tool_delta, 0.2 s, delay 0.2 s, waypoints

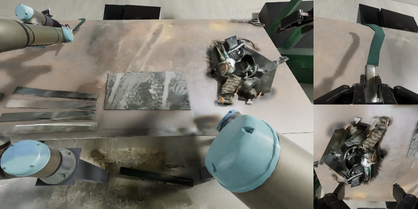R 482 333 499, -1 88 48, -100 1 -4, 87. L -604 654 953, 16 76 63, 98 -20 -1, 21. Camera 749, 1 87 50, 100 -1 0

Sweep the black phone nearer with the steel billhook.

L568334502522503454479
